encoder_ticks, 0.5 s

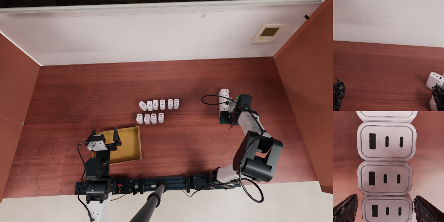R joints -23 98 54 -31 -3 -14, 316 -369 46, 25 -4 -97, -14 -99 0, 59. L joints -2 0 1 -7 -5 -2, 243 253 187, 99 5 -10, 5 -100 2, 93. Camera 49 -18 915, 36 -2 -93, -5 -100 0
1791,3165,2666,1691,2011,1891,59,2028,2049,2054,1968,1992,2024,93

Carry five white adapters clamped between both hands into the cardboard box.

1801,3080,2757,1557,2002,1882,60,2072,2347,2112,2137,2155,2129,86
